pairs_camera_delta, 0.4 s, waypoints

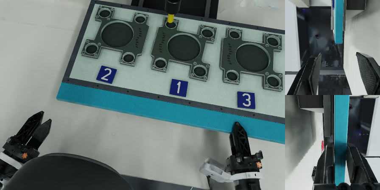R 206 73 588, -4 -91 41, 0 -41 -91, 14. L -217 55 592, 48 -80 35, 0 40 92, 46. Camera 682, 0 -40 -92

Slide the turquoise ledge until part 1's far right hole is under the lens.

R: position x=-37 y=-10 z=+3 rotation rx=+0.1 ry=-0.3 rz=-0.6 grip=-11 | L: position x=-6 y=+0 z=+4 rotation rx=-0.4 ry=-0.9 rz=-0.7 grip=-1
